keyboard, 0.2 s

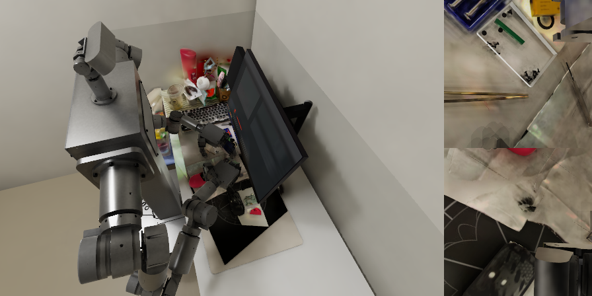R -9 911 462, -22 97 6, -90 -18 -39, 97, tips -60 -40 149, -91 -152 147, -65 -169 144, -6 -90 64. L -31 945 616, -15 96 -22, 99 14 -4, 98, tips -59 60 142, -82 170 130, -59 195 128, -11 105 32. Camera 973, 0 82 57, 100 0 0

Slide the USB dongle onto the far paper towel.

R> d1 r1 w1 z2 L> z2
